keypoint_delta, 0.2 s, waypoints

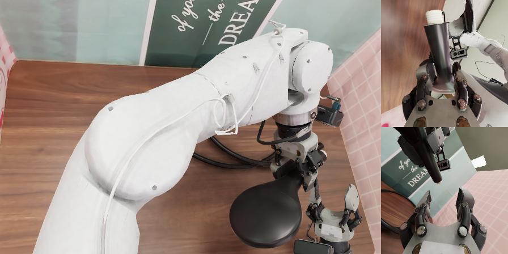R 457 608 177, -28 -56 78, 66 -71 -26, 63. L 364 582 178, 41 74 -54, 45 -67 -59, 40. Camera 871, 23 89 41, 97 -25 0

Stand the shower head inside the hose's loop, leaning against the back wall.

R501500507502489496492495491 L519491503497514522532463471
